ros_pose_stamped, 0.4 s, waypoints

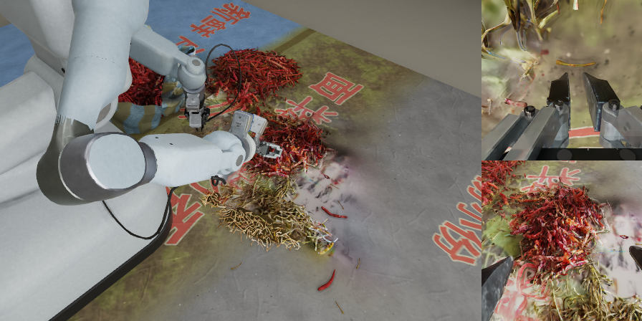R 297 -338 226, 79 21 -58, 26 -97 0, 101. L 358 36 12, 14 14 -98, -69 72 0, 14. Camera -344 -845 990, 51 48 -72, 69 -73 0
right_pose: {position: {x: 0.2970, y: -0.3379, z: 0.2259}, orientation: {x: -0.881, y: -0.117, z: -0.455, w: 0.059}}
right_gripper: {position: 0.1014}
left_pose: {position: {x: 0.3581, y: 0.0363, z: 0.0119}, orientation: {x: -0.372, y: 0.923, z: 0.039, w: 0.092}}
left_gripper: {position: 0.0139}

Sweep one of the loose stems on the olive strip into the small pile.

left_pose: {position: {x: 0.3416, y: 0.0220, z: 0.0101}, orientation: {x: -0.342, y: 0.934, z: 0.034, w: 0.094}}
left_gripper: {position: 0.0144}
